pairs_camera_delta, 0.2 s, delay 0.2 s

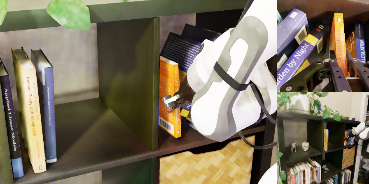R 90 36 1079, -33 37 87, -85 29 -44, 18. Camera 532, 0 -93 -37

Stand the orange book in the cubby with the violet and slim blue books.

position x=-1 y=+12 z=+7 rotation rx=+1.5 ry=+0.8 rz=-2.3 grip=-17
